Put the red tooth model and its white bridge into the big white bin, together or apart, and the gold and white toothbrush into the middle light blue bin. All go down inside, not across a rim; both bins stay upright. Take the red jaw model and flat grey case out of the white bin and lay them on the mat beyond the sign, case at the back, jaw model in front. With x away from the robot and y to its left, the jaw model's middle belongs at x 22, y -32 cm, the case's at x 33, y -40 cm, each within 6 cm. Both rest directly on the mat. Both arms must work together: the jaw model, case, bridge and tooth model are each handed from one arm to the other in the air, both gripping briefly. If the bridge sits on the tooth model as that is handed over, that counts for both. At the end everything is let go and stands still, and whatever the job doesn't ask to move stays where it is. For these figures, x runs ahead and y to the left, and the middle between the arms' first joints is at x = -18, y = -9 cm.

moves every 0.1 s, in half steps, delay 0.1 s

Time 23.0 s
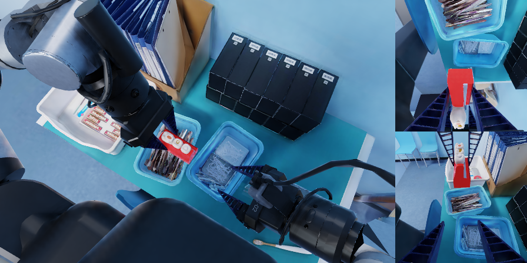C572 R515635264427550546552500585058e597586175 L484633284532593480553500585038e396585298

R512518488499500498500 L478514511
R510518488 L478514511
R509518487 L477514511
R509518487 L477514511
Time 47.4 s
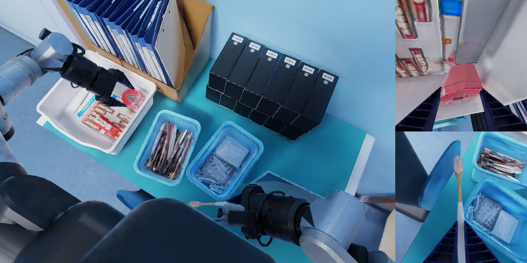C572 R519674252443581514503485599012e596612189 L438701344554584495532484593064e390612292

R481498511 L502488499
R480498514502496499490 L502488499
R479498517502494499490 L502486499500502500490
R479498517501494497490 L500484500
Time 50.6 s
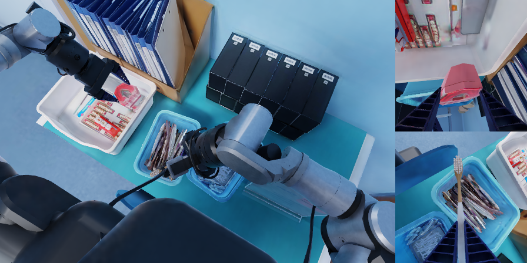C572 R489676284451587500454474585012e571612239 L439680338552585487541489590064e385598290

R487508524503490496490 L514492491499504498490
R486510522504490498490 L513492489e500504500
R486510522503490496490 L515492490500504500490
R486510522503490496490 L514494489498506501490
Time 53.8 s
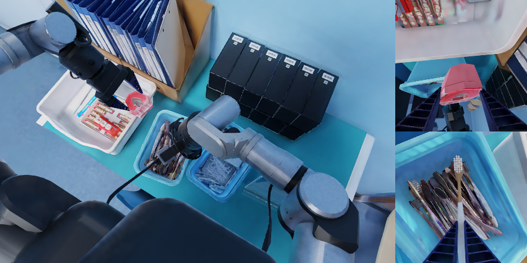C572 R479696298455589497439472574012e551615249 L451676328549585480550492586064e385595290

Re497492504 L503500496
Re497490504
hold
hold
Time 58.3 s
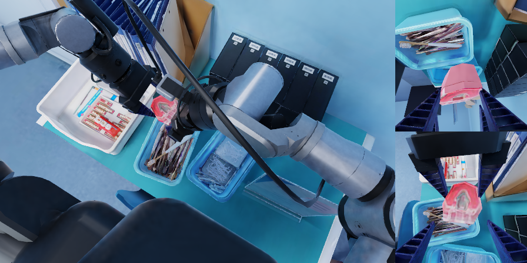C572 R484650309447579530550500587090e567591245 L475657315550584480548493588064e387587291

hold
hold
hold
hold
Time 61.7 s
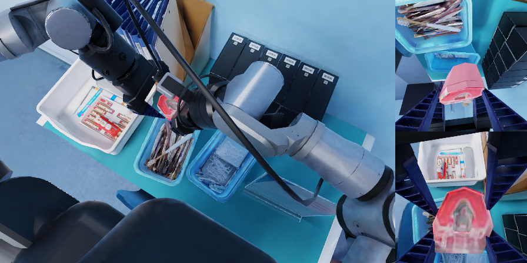C572 R485650309447579531551500586063e568591244 L481645311551584482544492589072e388583291

R525498488 L473498518
R527498487 L473500518
R518498491 L482500513
R517500494 L482502513502500504500
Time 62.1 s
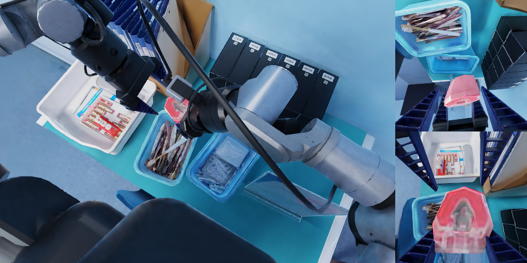C572 R490649308447579531551500586063e572591242 L477645314551584482544492589072e386582290

R522502491 L478504513503502505500
R529502490 L475506517504500505500
R527500491 L475506517504500505500
R527500491 L475508517505500506500
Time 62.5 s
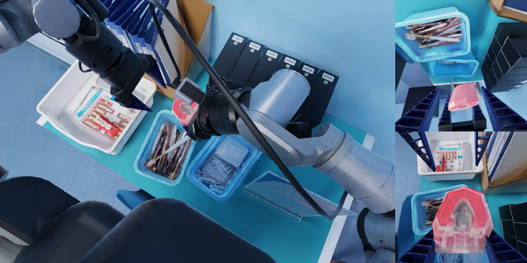C572 R495649306447579531551500586063e575591239 L473646316548586483546492589072e386581289

R527502491 L473508518504500507500
R527502491 L472508516503500505500
R522502494 L478506515504500505500
R522502494 L479510512504500507500
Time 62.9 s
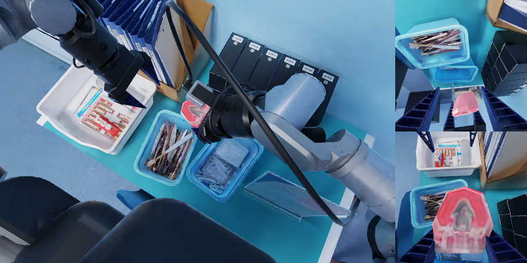C572 R500650305447579531551500586063e579592236 L468647319545588485547491588072e386580288

R526504494 L478512513504502507500
R529504495 L478512515505502506500
R529504495 L478512515506502508500
R526504494 L478512513504502509500
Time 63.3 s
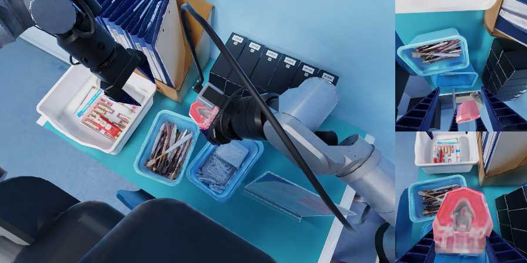C572 R506650304447579531551500586063e582592233 L464649322540591488548490587072e386580288

R526504494 L478510513505502506500
R526504494 L478512513505502506500
R524502495 L479512512504500507500
R524502495 L481510511504500507500
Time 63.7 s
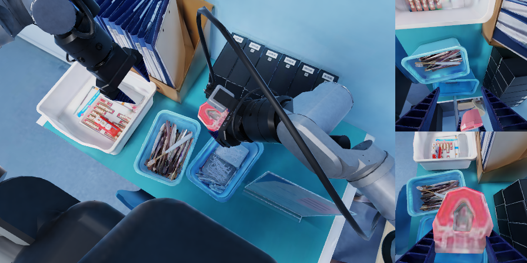C572 R511651303447579531551500586063e584593229 L460651324535593491550490586072e386580288

R527504496 L480510514505502506500
R530504497 L478512513506502508500
R530504497 L476512514504502509500
R529504495 L477512511504502509500
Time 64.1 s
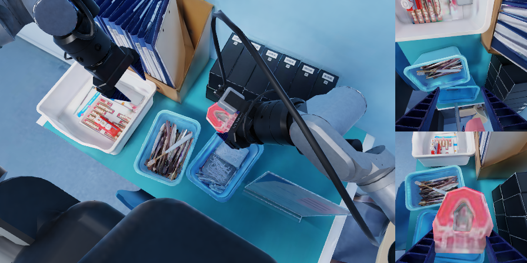C572 R517652302447579531550500586063e586593226 L456653327530595494552489585072e386580288

R529504495 L478512515505502506500
R530504497 L478512513505502506500
R523502498 L479510512504500507500
R522504496 L481510511504500507500
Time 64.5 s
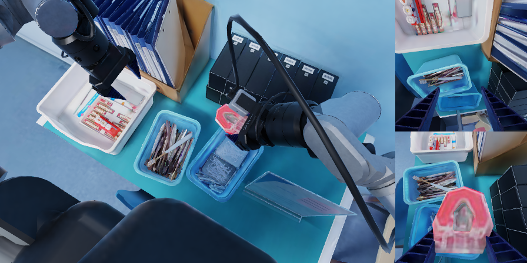C572 R523653302447579531550500586063e588594223 L452655329525597497554489584072e386580288

R526504494 L479510512506502508500
R530506494 L478512513506502508500
R530504497e508514485 L477512511504502507500
R527506496e508514485 L477512511504502507500
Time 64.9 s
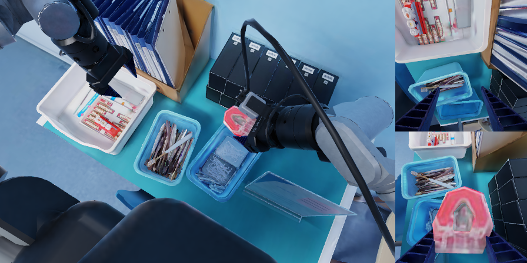C572 R528654301447579531550500586063e590595221 L448657332520598500556489582072e386580288

R527506496 L476512514506502508500
R529504495 L477512511506502508500
R525504497 L480510510504502507500
R524506495 L480512510504502507500
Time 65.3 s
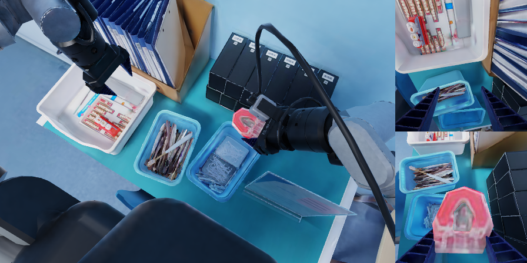C572 R534655300447579531550500586063e591596218 L443659334514599503557489581072e386580288

R525508492 L479512512504502507500
R528508493 L478512511505502506500
R526508494 L477512511506502508500
R528508493 L475512512504502509500e498508501
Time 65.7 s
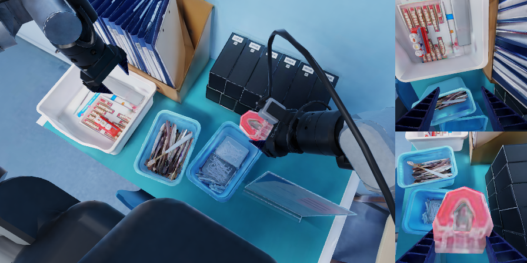C572 R539656299447579531550500586063e593597215 L440661337510599507559489580072e385581288

R528508493 L477512511504502509500
R528510493 L479512512505502506500
R522508494 L484510508503502505500
R522508494 L480510510504502507500
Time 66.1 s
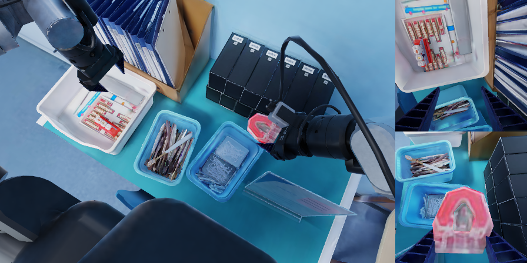C572 R544658297447579531550500586063e594598213 L435663339504599510561489579072e385581288

R523510493 L478512513504502509500
R527512491 L478512513506502508500
R524512490 L478512511505502506500
R524512490 L476512510504502507500
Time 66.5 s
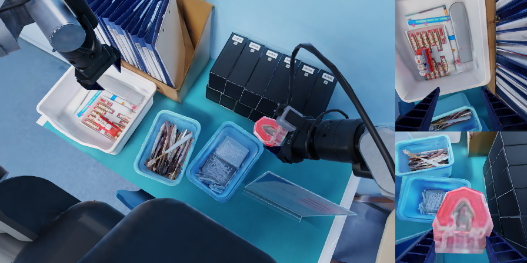C572 R549660296447579531550500586063e594599211 L431665342499599514563490577072e385582289

R524514490 L477512511504502509500
R525512492 L477512511504502509500
R521510492 L481512507504502507500
R521512492 L481512507504502507500
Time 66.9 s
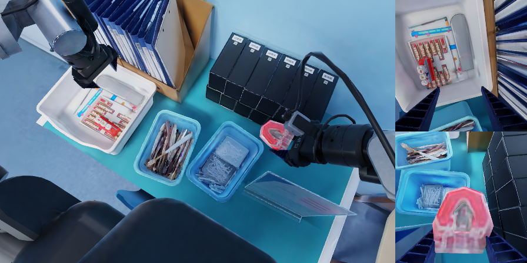C572 R554663294447579531550500586063e595600209 L427667344494598518564490576072e385582289

R522514489 L480512510504502507500
R523516489 L478514511504502507500
R522514489 L477514511505502506500
R522514489 L477514511505502506500
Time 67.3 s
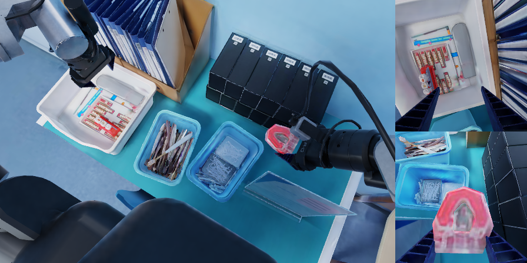C572 R558666292447579531550500586063e596601207 L423669347489597521566491575072e385583289

R522516491 L477512511504502509500
R524516490 L477512511504502509500
R518512491 L482510509504502507500
R518514491 L480510510504502507500
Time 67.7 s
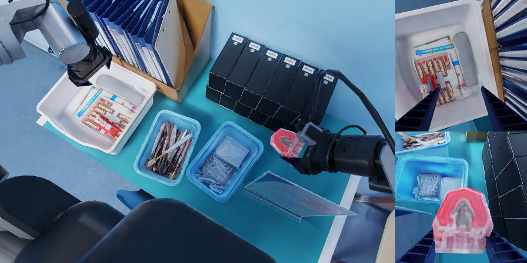C572 R563669290447579531550500586063e596602205 L419671349484596525568492573072e385584289

R517516489 L478512511504502507500
R521518488 L477514511504502507500
R519518489 L477514511505502506500
R519518489 L478514511505502506500
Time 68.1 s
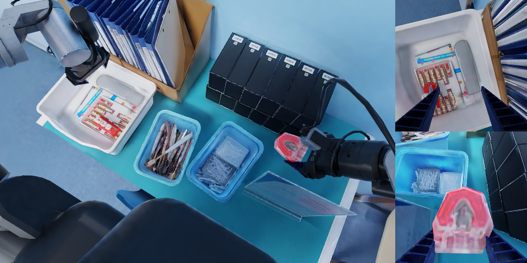C572 R567673288447579531550500586063e596603203 L415673352480594529569493572072e385585289

R520518490 L476512510504502509500
R520516490 L478512511504502509500
R515514490 L481512507504500507500
R515516490 L479514508504500507500
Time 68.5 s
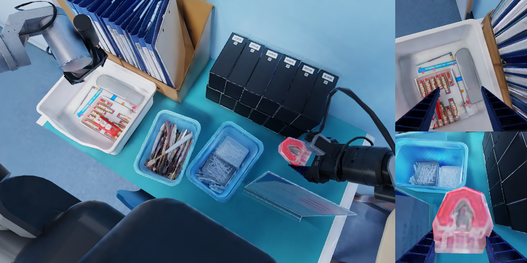C572 R570676286447579531550500586063e596605202 L411675354475591533571494570072e385586289

R517518489 L478518509504502507500
R517520489 L478520509504502507500
R515520490 L478518511504502507500
R515522490 L478518511504502507500
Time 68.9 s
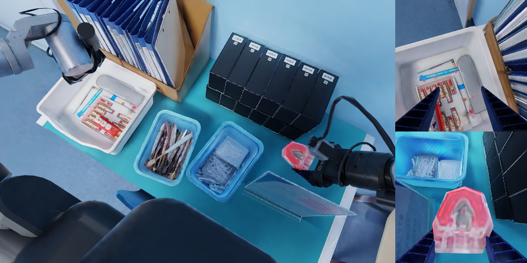C572 R574680284447579531550500586063e596606201 L407678357471589536572495569072e385588289

R515522490 L478518511506502508500
R515520490 L478518511506502508500
R512516492 L483516506503502505500
R509520491 L484518508503500505500
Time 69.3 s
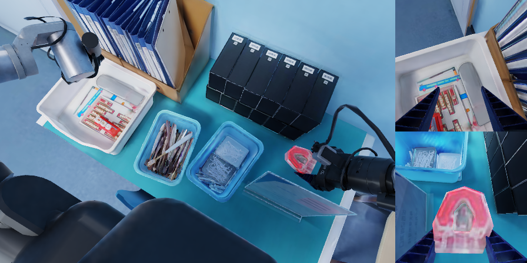C572 R578685282447579531551500586063e596608200 L403681359467586540574496568072e385591290

R507524492 L482520509504500507500e498526501
R510526493 L483524506504502507500
R510524493 L484524508504502507500
R509526491 L484524508504502507500
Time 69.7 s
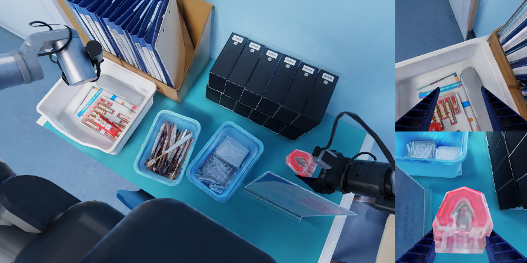C572 R580689280447579531550500586063e596610200 L401685361464583543574498567072e385595290

R509526491 L481524507504502507500
R509526491 L482524509504500507500
R508522494 L486520507503500505500
R506524495 L487522504503502505500
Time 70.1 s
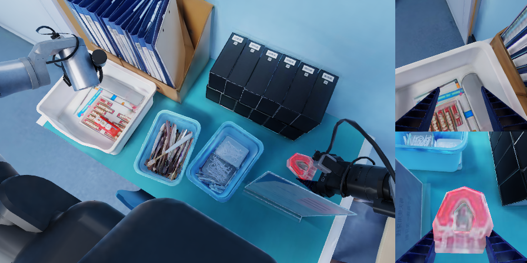C572 R582694279447579531550500586063e595613200 L398689363461580546575499566072e386599291

R504526494 L487524506503502505500
R504530494 L488530503503500505500
R504530494 L487528506504500505500
R505530493 L488530503503502505500
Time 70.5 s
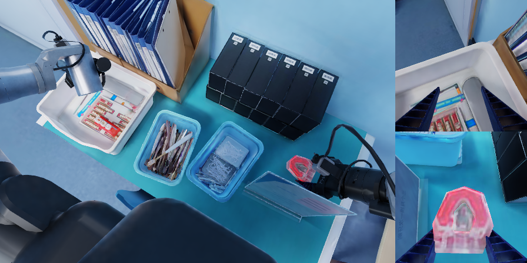C572 R583699278447579531550500586063e594616201 L396694365458577549576500565072e387603291

R505530493 L488528503503502505500
R503528492 L489526505503500505500
R501526493 L489522505
R500522496 L493520504502500504500
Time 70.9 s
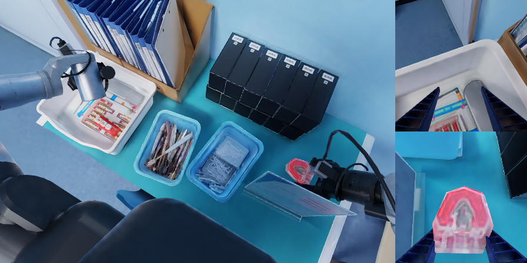C572 R584705277447579531550500586063e592619202 L394699366456574551577501564072e388608291

R501518497 L495518507
R501516497 L497522504
R498516496 L495516504
R496514497 L495514504
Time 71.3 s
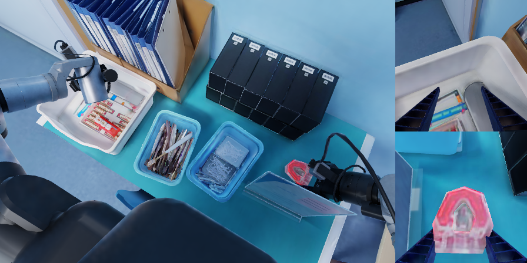C572 R585708277447579531551500586063e591621204 L394703367455573551576502564072e390611292

R499514498 L496512506
R499512498 L497512504
R499510498 L497512504501502502500e503518496
R499510498 L497512504e503518496
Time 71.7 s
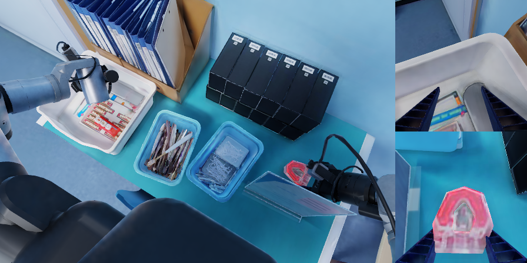C572 R585711277447579531551500586063e591622204 L394705368455573552577502564072e391614292

R498510496 L496512500
R496510497 L495508503
R496510497 L497508504
R498508496 L497510504
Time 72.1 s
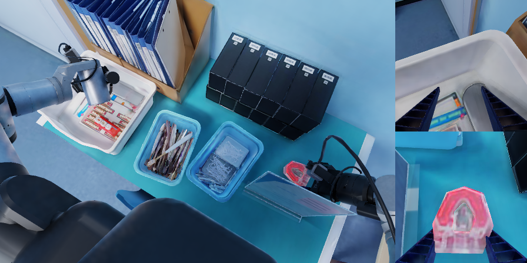C572 R585712276447579531551500586063e590623205 L393707369455573552577502564072e391616291

R498508496 L497510504
R499510498 L496510502499500503500
R497510499 L497508504
R499508498 L497508504
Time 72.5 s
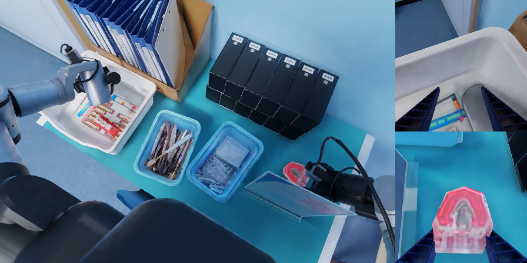C572 R585714276447579531551500586063e589624206 L393709369455573552577502564072e392618292

R499508498 L496508502
R497504499 L498506501
R496502500 L498504501
hold
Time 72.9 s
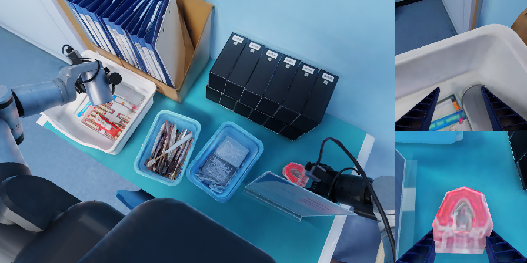C572 R585715276447579531551500586063e589625207 L393710370454573552577502564072e393619292

hold
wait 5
L501502502501504502500
L503506501499506503500
L504510498498506501500
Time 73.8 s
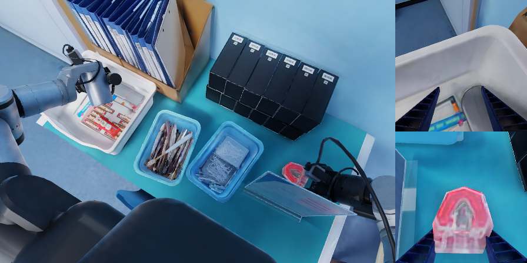C572 R585715276447579531551500586063e589625207 L393711370455572553578503563072e393619292

L503510501498506501500
L501508502
L501508502499504503500
L502508504
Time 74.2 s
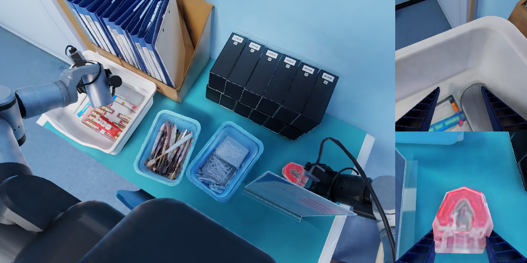C572 R585715276447579531551500586063e589625207 L394713370456572554580505560072e394620292

L504508503498504501500
L505506502498506501500
L500500500500500500500
L500500500500500500500
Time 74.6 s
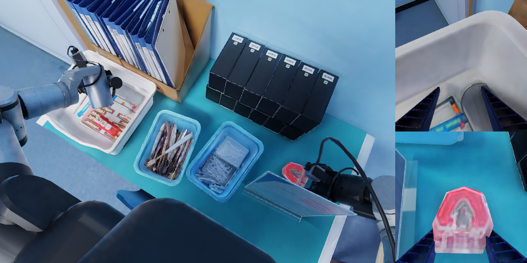C572 R585715276447579531551500586063e589625207 L394714371456572554582507557072e394620292

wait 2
L498482496
L496464493
L496472495
L499492498
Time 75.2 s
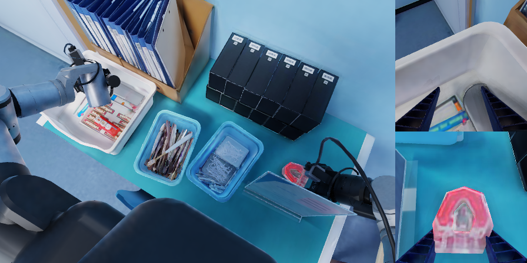C572 R585715276447579531551500586063e589625207 L393710370456572554582507557072e392618292

hold
hold
hold
L497500499500498500460
L497498499500500500460
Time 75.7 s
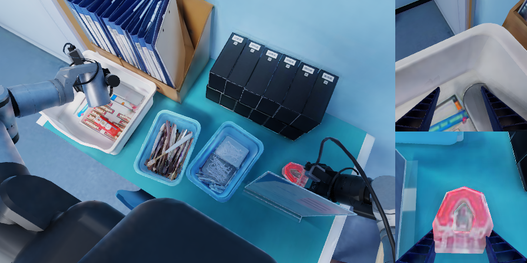C572 R585715276447579531551500586063e589625207 L393709370456572554582507557065e392617292

L500500500500500500460
L500500500500500500461
L502500499500500500473
L502500499500500500491
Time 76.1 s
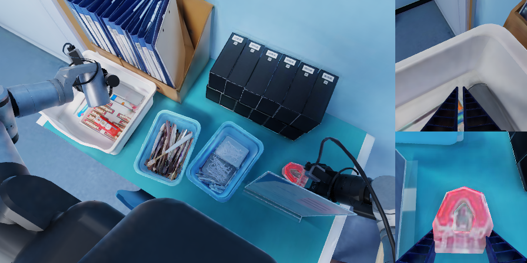C572 R585715276447579531551500586063e589625207 L393709370456572554582507557005e392617291

hold
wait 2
L510502506501506497500
L516504510503514496500
L508502507502510499500
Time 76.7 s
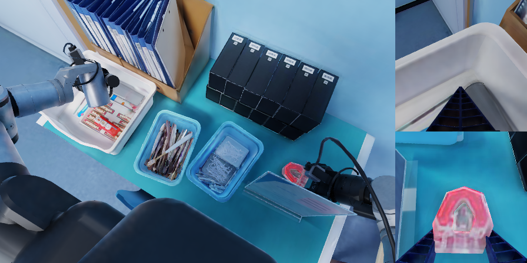C572 R585715276447579531551500586063e589625207 L395710371459572556584505555000e392617291

L506502504499510498500
L512502507501514497500
L510502506502512499500
L511506504501512497500
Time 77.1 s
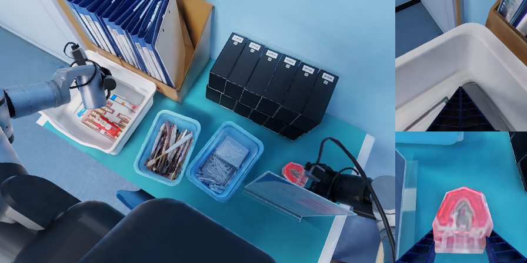C572 R585715276447579531551500586063e589625207 L397710372465572560588503547000e390616291

L510504506501512497500
L502502504500508500500
L502504504
L501506506500504500500
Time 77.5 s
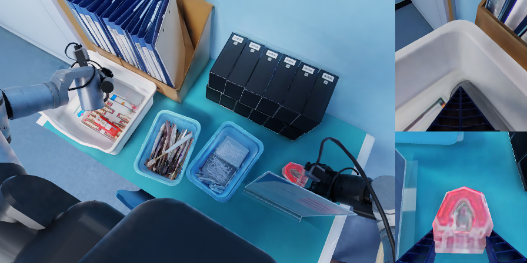C572 R585715276447579531551500586063e589625207 L399711373470572562591501542000e390616290

L504506507
L503506505500504500500
L504508505500506500500
L503508505
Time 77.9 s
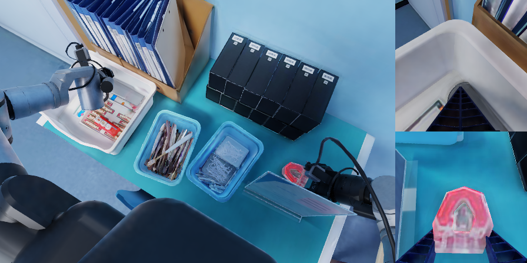C572 R585715276447579531551500586063e589625207 L400712375472572563592501539000e390616290

L501508506500504500500
L504506507502506499500
L503506505
L502510504499504498500
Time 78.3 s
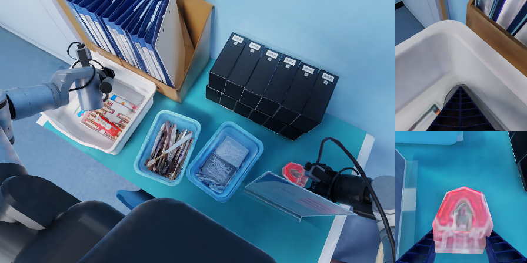C572 R585715276447579531551500586063e589625207 L401713376475572565593500536000e390617290

L503508505
L500504504500502500500
L503504501
hold
